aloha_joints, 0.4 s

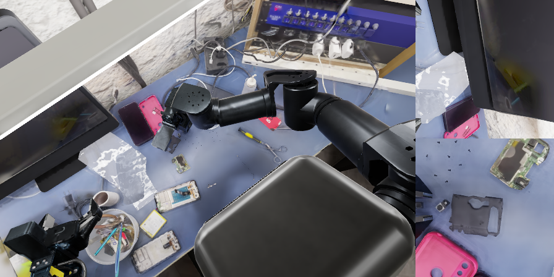R joints -47 -18 78 -79 33 29 76, 442 -46 14, 0 0 -100, 87 49 0, 22. L joints 24 15 27 -153 6 74 -37, 360 318 222, 79 -24 -57, -28 -96 2, 107. Camera 162 33 853, 22 -15 -96, -58 -82 0
[0.418, 0.268, 0.473, -2.669, 0.113, 1.289, -0.653, 1.00, -0.823, -0.318, 1.362, -1.381, 0.583, 0.512, 1.332, 0.20]

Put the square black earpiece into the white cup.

[0.418, 0.268, 0.473, -2.669, 0.113, 1.289, -0.653, 1.00, -0.819, -0.315, 1.362, -1.375, 0.585, 0.510, 1.331, 0.16]
